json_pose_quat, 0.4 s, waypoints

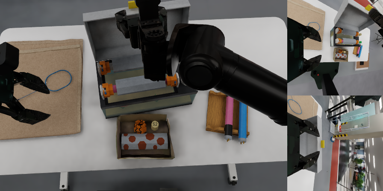R 642 14 309, 89 14 -44, 15 -99 -1, 66. L 403 256 226, 6 -50 -87, -99 -16 2, 63. Camera 152 5 824, 41 0 -91, -2 -100 -1
{"right": {"position": [0.642, 0.014, 0.309], "rotation": [0.043, -0.846, -0.062, -0.528], "gripper": 0.066}, "left": {"position": [0.403, 0.256, 0.226], "rotation": [0.174, 0.739, -0.623, 0.191], "gripper": 0.063}}

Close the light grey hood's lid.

{"right": {"position": [0.684, 0.019, 0.287], "gripper": 0.063}, "left": {"rotation": [0.175, 0.738, -0.623, 0.190], "gripper": 0.065}}
